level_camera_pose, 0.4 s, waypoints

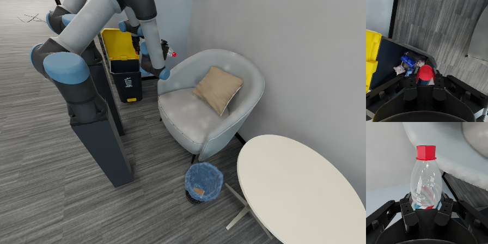R -87 462 1165, 34 35 87, -25 93 -27, 62. L -398 650 1512, 0 100 0, 66 0 -75, 31. Camera 1242, 8 74 67, 99 -11 0
R478616541534535587475593473062 L401662628500600500566500425031

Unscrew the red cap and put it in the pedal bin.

R478615541535534587475593473023 L369683627500600500545500411000
